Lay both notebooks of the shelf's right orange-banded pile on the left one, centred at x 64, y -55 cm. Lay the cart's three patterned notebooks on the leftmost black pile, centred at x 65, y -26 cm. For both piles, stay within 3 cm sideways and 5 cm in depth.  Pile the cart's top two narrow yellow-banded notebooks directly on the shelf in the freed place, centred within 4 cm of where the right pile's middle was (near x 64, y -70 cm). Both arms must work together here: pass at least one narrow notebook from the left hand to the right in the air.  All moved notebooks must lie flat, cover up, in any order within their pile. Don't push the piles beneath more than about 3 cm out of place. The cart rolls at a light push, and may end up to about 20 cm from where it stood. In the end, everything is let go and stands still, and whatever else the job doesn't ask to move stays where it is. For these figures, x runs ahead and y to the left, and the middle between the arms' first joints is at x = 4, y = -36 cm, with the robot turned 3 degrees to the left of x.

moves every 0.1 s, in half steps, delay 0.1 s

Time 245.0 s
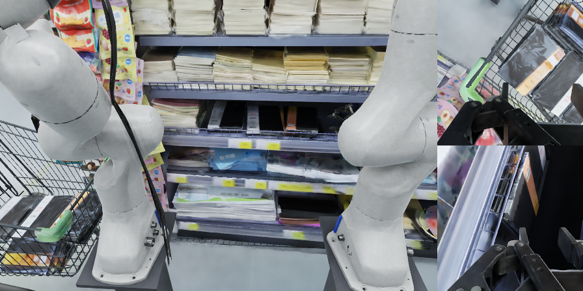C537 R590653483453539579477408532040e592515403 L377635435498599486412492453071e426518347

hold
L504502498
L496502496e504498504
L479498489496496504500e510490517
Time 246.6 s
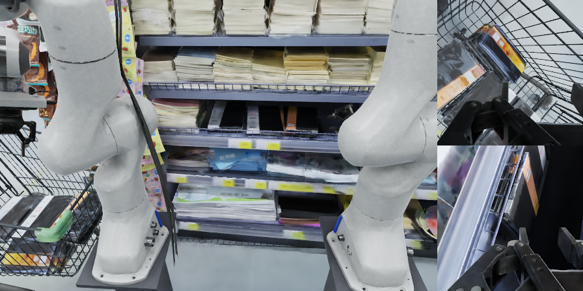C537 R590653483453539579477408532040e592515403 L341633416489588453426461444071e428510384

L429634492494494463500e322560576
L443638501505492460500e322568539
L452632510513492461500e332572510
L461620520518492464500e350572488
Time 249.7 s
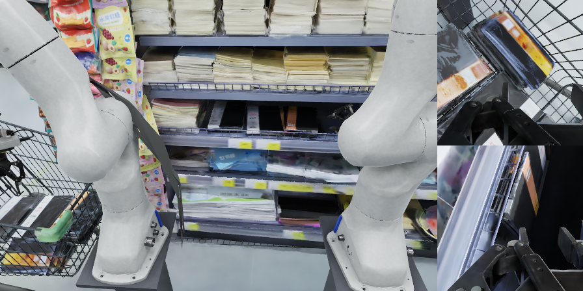C537 R590653483453539579477408532040e592515403 L325672412517589457421486440071e383528392

L489598477513520510500
L490602479513518510500
L490600481513518512500
L490594485513518512500
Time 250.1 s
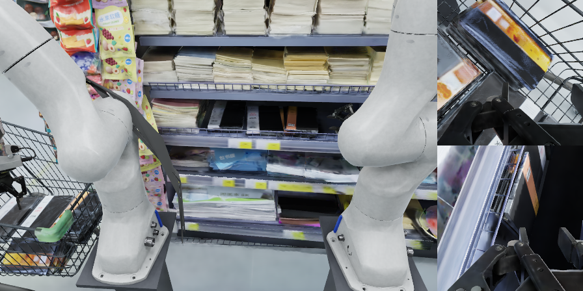C537 R590653483453539579477408532040e592515403 L322684407509591460416485448071e378532391

L497572492511512509500
L498562496509510507500
L498554500509508507500
L498550500509508509500
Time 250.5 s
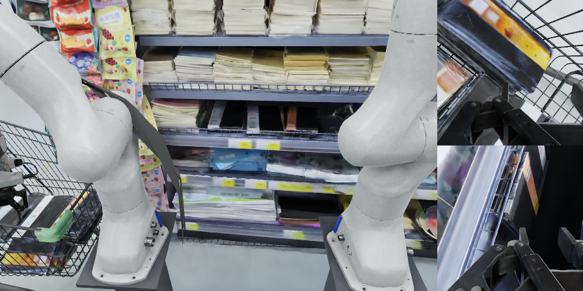C537 R590653483453539579477408532040e592515403 L321693404503593463413484453071e374536390

L500548502507506507500
L502546502507506507500
L504542504507506505500
L501540506507504505500
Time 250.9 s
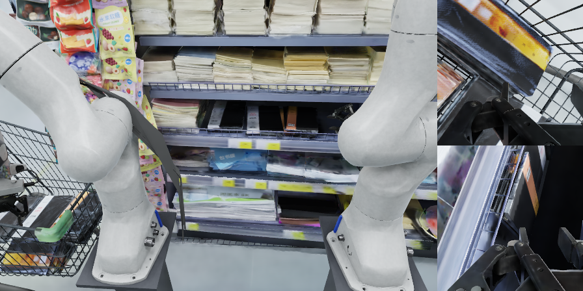C537 R590653483453539579477408532040e592515403 L320697403500593464412483456071e372538389

L501538506505504505500
L501538508505504507500
L499532510505504507500
L501528512505502505500
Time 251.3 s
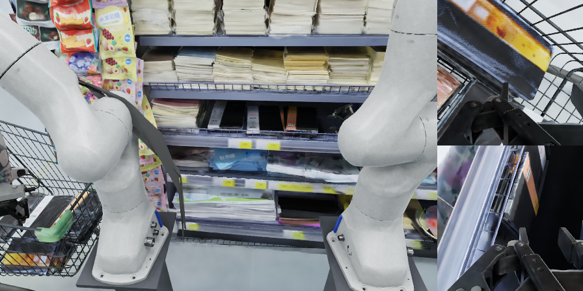C537 R590653483453539579477408532040e592515403 L320700402498594465411483457071e370540389

L501522512506502503500
L501520512
L501520512
L501520512
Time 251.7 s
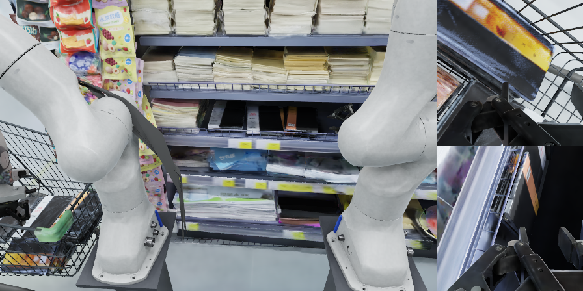C537 R590653483453539579477408532040e592515403 L320701402497594466411482458071e370540389

L501518510
L501514508
L499508506
hold
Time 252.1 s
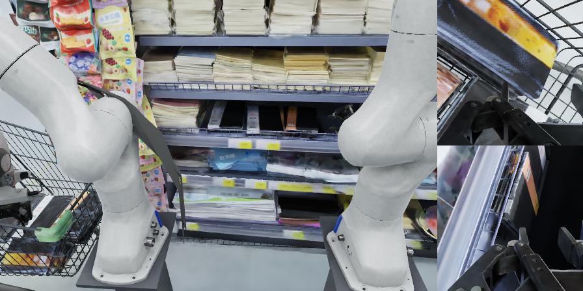C537 R590653483453539579477408532040e592515403 L320703403497595468411483458071e369542390

hold
L498496498
L500496498
L500496498
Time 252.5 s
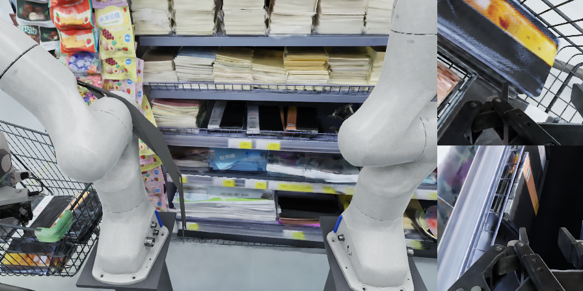C537 R590653483453539579477408532040e592515403 L320704403496595468411482458071e368542390

L502496498
L502496498
L502496498
L502496498
L502496498
L501502490
L500510482
L501516476
L501522476
L504522484
L507524495
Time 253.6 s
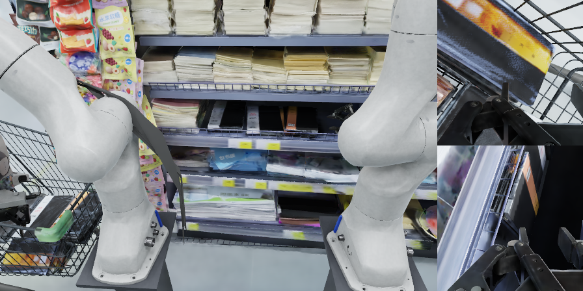C537 R590653483453539579477408532040e592515403 L319704400496594467411481459071e368543390

L506526503
L505528507
L503530506
L501530506
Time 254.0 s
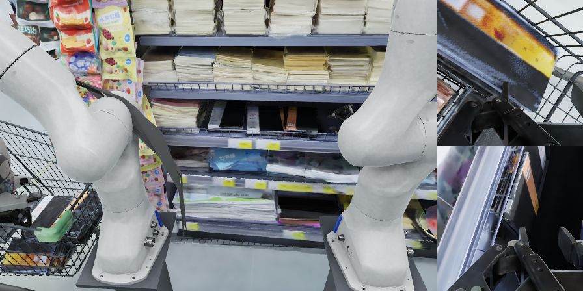C537 R590653483453539579477408532040e592515403 L320706399496594467411482458071e367544389

L499532508
L497526508
L495522507
L497520506
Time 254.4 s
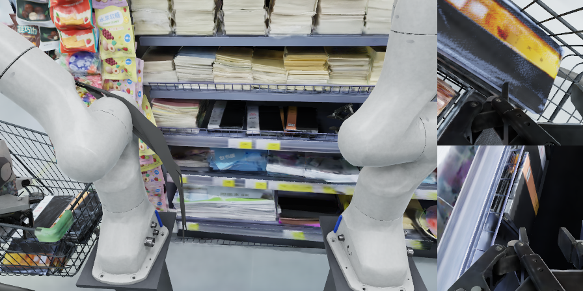C537 R590653483453539579477408532040e592515403 L321708400496595468411482458071e366545390

L498518504
L498518504
L498518504
L498518504
L498518504
L498518504
L498518504
L498518504
L498518504
L498518504
L495508505506498499500
L495498505512498497500
L498496516512498497500
L501492522508498497500
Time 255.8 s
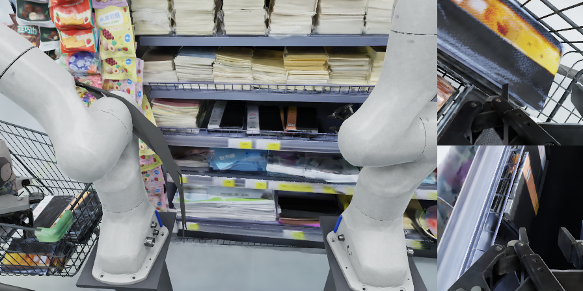C537 R590653483453539579477408532040e592515403 L320709401496595469411482458071e366545390

L507498525506500497500
L511506529
L509508523
L508510515
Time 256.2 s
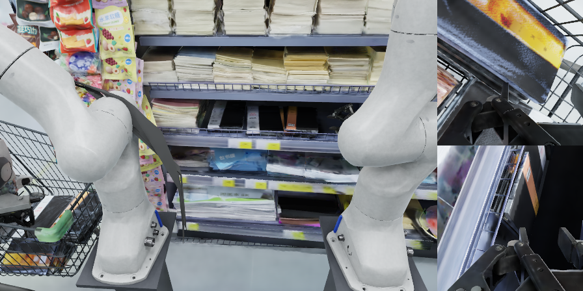C537 R590653483453539579477408532040e592515403 L320709403496596472411483457071e366546389

L504508504
L500506498
L497504492
L496504485
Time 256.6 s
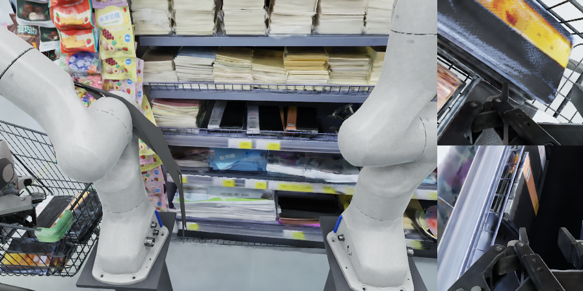C537 R590653483453539579477408532040e592515403 L321710404496596472411484457071e365547390

L496504485
L496504483
L498504484
L497502488
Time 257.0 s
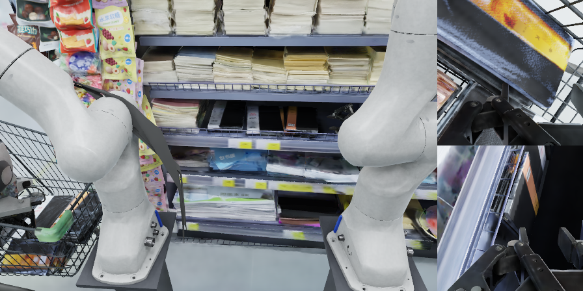C537 R590653483453539579477408532040e592515403 L321711402497596472411484457071e365547389

L497502488
L497502488
L497502488
L497502488
L499502488
L499502488
L499502488
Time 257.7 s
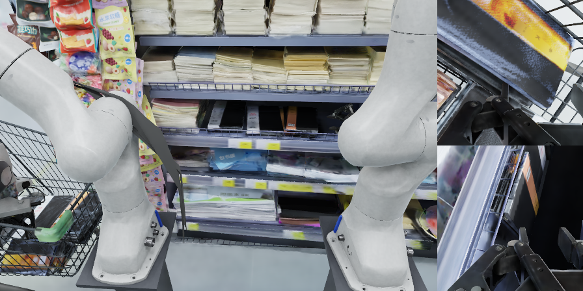C537 R590653483453539579477408532040e592515403 L320711402496596473411484456071e365547389

L499502488
L499502488
L499502488
L499502488
L499502488
L499502488
L499500490
L499496490
L499492488498498498500
L500488486
L502484482493488491492
L504480480489480487492
L507478477480472482489
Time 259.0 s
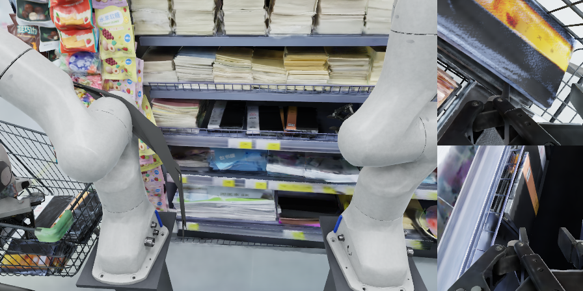C537 R590653483453539579477408532040e592515403 L321711402497596473412485455069e365547388

L503476472475468477495
L505480472471464474492
L505484472469464470500
L507490477470464468494
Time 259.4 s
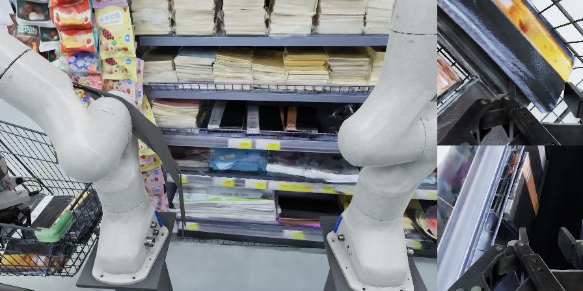C537 R590653483453539579477408532040e592515403 L322709400512593464421486440055e364548389

L507494477470464468500
L508496481468464468500
L508498481468464468500
L510498483465462470500
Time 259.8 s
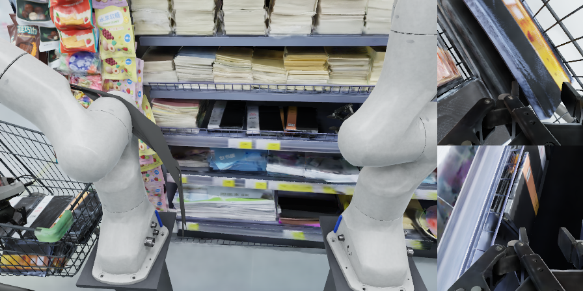C537 R590653483453539579477408532040e592515403 L322707398528586457431487429051e362553391

L510498483465460472500
L510498485465458476500
L512496485466458478500
L512494485470458484500
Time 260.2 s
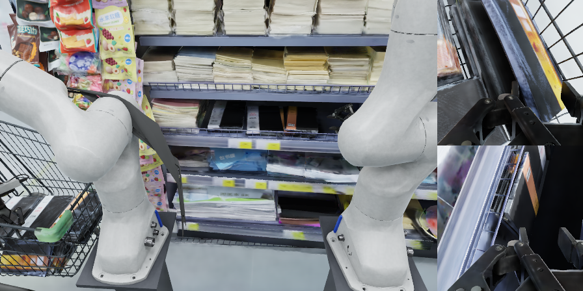C537 R590653483453539579477408532040e592515403 L323707397549573452446482418051e358563394

L510494485471458491500
L510490485472458497500
L510486483474458501500
L508486483480470500500
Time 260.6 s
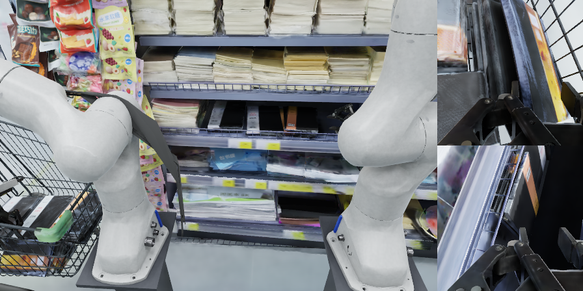C537 R590653483453539579477408532040e592515403 L324707397559567455462474411051e356570395

L504486482486482498500
L502486484491492495500
L502486484493496495500
L502488486493498495500
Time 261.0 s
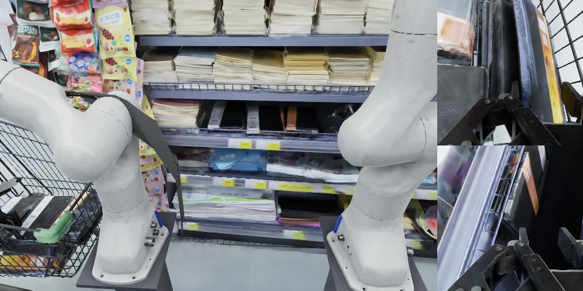C537 R590653483453539579477408532040e592515403 L325707396563565458473468409051e355572395

L502488486495498495500
L502488486495500495500
L502486486495500495500
L502486486495500495500
L502486486495500495500
L502486486495500495500
L502486486495500495500
L502486486495500495500
L509484489487496507500
L519480490478494518500
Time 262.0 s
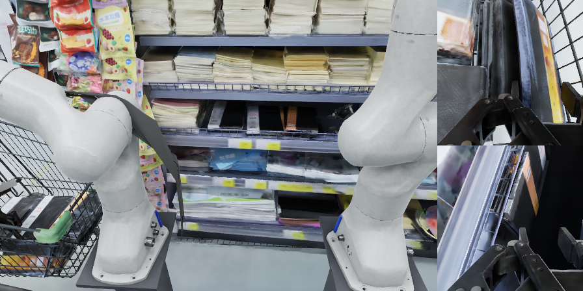C537 R590653483453539579477408532040e592515403 L325707396564565458474467409051e355572395

L522476488473500527500
L524468485470506531500
L527458479470516533500
L529452475472520533500
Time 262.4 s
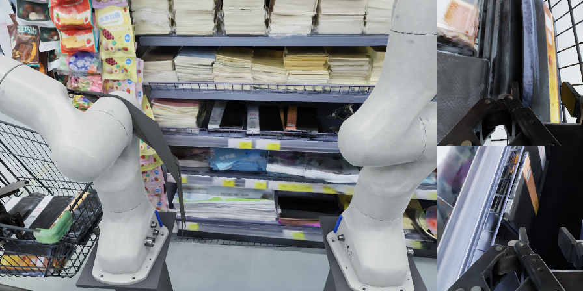C537 R590653483453539579477408532040e592515403 L326708397556568452481454413051e357569399

L534452470474524533500
L540452468478526536500
L543456473482526534495
L545458477486526535495
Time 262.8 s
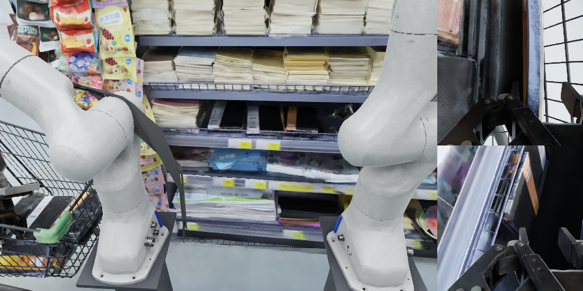C537 R590653483453539579477408532040e592515403 L326707393536569438480440422050e361561405

L542460487491518523500
L539462491497518522500
L535466490501518522500
L533468490504518521500
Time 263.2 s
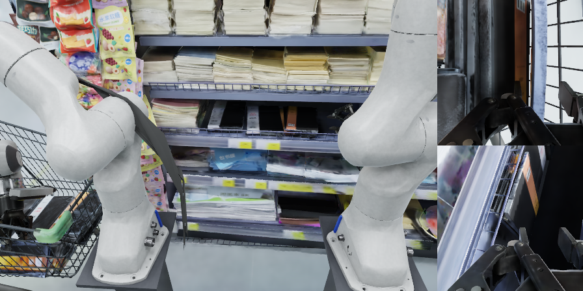C537 R590653483453539579477408532040e592515403 L329706391519570431480434427046e365554409

L537468490503520523500
L537470490505522525500
L535470494503518523500
L534468498502510514500
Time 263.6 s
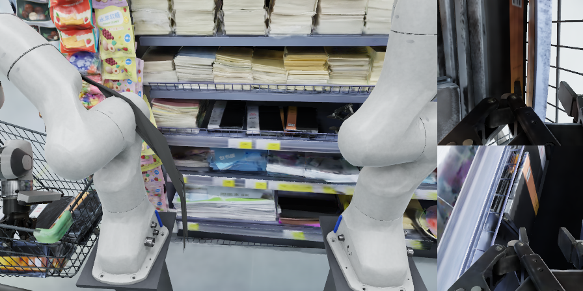C537 R590653483453539579477408532040e592515403 L330706389505572431480433428046e368550410

L528468501501504506500
L520470504
L516472504
L516474504
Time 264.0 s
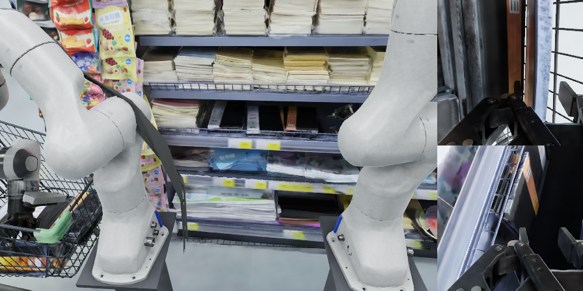C537 R590653483453539579477408532040e592515403 L332705388498573432480433429046e371547412

L514478504
L512482503
L508490503
L504498500
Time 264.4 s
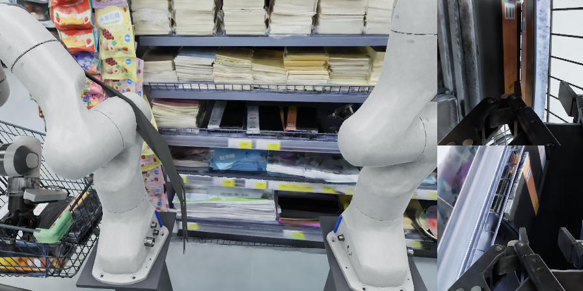C537 R590653483453539579477408532040e592515403 L334702389497573432480433429046e373545412

hold
L498506500
L498506500
L498506500
L498506500
L498506500
L498506500
L498506500
L498506500
L499500506
L498492514
L496492514
